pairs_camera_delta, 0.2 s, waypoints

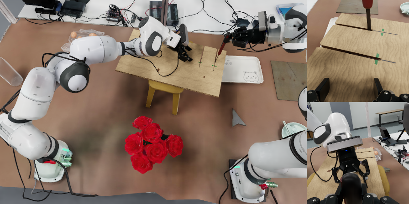R 366 -319 1038, -93 -4 37, 25 -80 54, 32. L 209 -269 1183, 73 30 61, 0 90 -44, 71. Camera 1196, 2 -44 -90

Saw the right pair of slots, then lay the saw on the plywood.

R: position x=-6 y=-4 z=-22 rotation rx=+2.2 ry=-0.4 rz=+0.8 grip=-32 | L: position x=-2 y=+4 z=+14 rotation rx=-0.2 ry=-0.6 rz=+0.4 grip=-1
